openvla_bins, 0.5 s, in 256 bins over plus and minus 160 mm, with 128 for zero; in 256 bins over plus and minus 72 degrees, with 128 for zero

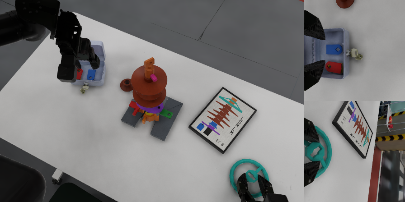R 311 237 914, 11 -53 84, 99 12 -6, 38. L -233 -123 1045, 1 29 96, -100 -6 3, 44. Camera 954, 0 -46 -89

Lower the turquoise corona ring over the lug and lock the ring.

103 80 70 128 121 113 66 128 128 128 128 128 128 119
